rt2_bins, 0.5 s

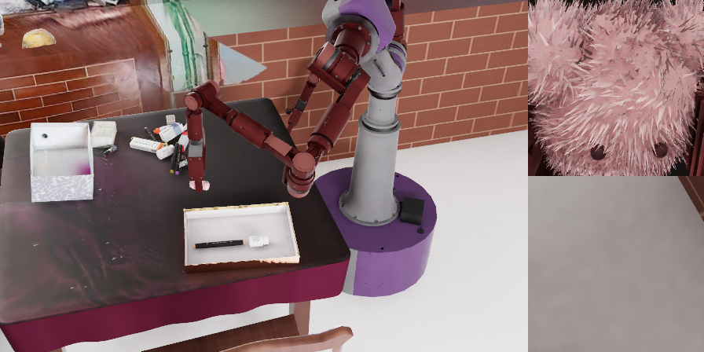R 445 -410 -372, 35 -1 -94, -1 -100 1, 92. L 472 670 89, 0 0 -100, 32 -95 0, 36. Base. Head 43 48. Camera -163 2146 1344, 22 -76 -61, -96 -28 0

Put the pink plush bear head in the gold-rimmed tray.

0 129 128 128 128 128 128 0 89 214 101 129 128 140 175 128 128 129 128 128
